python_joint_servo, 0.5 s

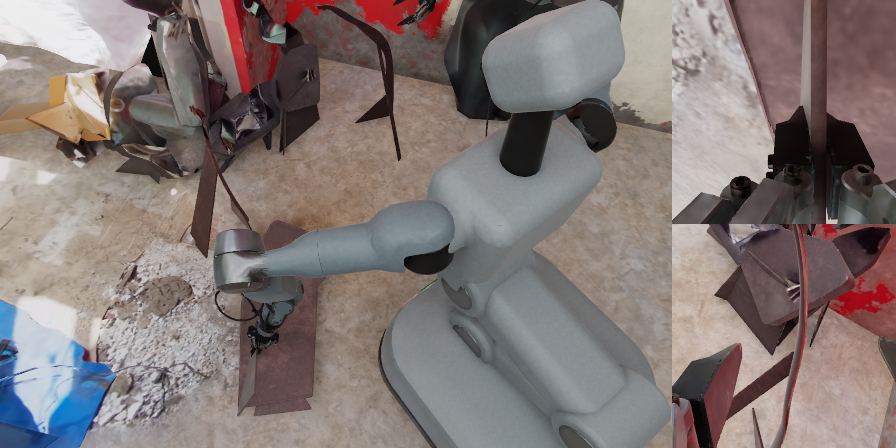R joints -132 -39 80 54 69 8 -53, 711 -336 557, 53 57 -63, 85 -41 34, 70. L joints -11 -32 122 -89 -90 35 -32, 204 566 78, -5 51 -86, -64 -67 -36, 5. Camera -229 570 1460, 41 -29 -86, -58 -81 0
right.servo_j([-2.301, -0.674, 1.388, 0.948, 1.212, 0.139, -0.923])
right.gripper.move(0.070)
left.servo_j([-0.191, -0.561, 2.130, -1.557, -1.566, 0.614, -0.564])
left.gripper.move(0.005)

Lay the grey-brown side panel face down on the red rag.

right.gripper.move(0.071)
left.servo_j([-0.181, -0.563, 2.130, -1.544, -1.581, 0.621, -0.572])
left.gripper.move(0.030)
